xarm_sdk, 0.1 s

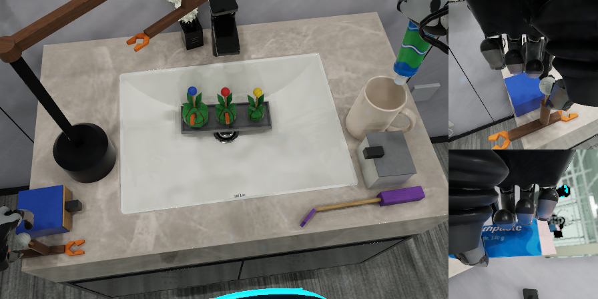R 465 -297 286, 55 -68 -49, -72 -68 13, 44, tips -13 -69 150, -13 -128 147, 6 -80 107, 19 -83 99, 33 -86 91. L 231 323 93, -2 -8 -100, 98 -21 0, 33, tips -7 70 147, -9 118 145, 7 78 106, 19 80 98, 33 85 91. Camera 76 30 669, 44 -4 -90, -8 -100 0
right.set_servo_cartesian([465.1, -296.6, 285.9, 165.0, -59.7, -33.6])
right.set_gripper_position(452)
right.move_thumb(-12.6, -69.4, 150.0)
right.move_index(-13.2, -127.9, 146.8)
right.move_middle(5.9, -80.4, 106.7)
right.move_ring(19.4, -83.0, 98.6)
right.move_little(33.2, -86.4, 91.3)
left.set_servo_cartesian([230.7, 323.1, 92.9, 179.9, 4.7, 77.9])
left.set_gripper_position(335)
left.move_thumb(-6.7, 70.4, 147.4)
left.move_index(-9.2, 118.0, 145.0)
left.move_middle(6.7, 77.7, 106.0)
left.move_ring(19.0, 80.1, 97.9)
left.move_little(32.9, 84.9, 90.7)

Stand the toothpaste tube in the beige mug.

right.set_servo_cartesian([465.2, -296.8, 291.0, 167.2, -60.2, -35.7])
right.set_gripper_position(246)
right.move_thumb(-12.8, -68.7, 150.0)
left.set_servo_cartesian([230.9, 323.1, 93.0, 179.9, 4.7, 77.8])
left.set_gripper_position(373)
left.move_thumb(-6.4, 71.1, 147.3)
left.move_index(-9.0, 117.4, 144.9)
